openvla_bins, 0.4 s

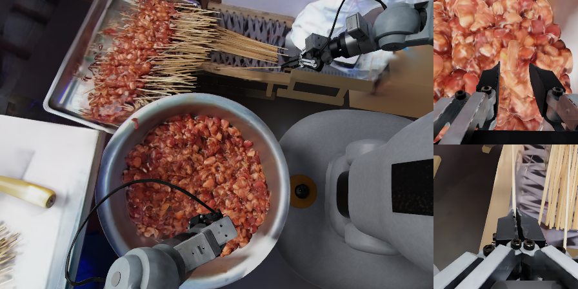R 202 -239 846, -75 13 64, -1 -98 19, 2. L 20 185 669, 42 -5 91, 46 87 -16, 28. Camera 1076, 0 -18 -98

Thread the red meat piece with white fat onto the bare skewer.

138 136 126 127 128 118 0 128 128 128 128 128 128 73
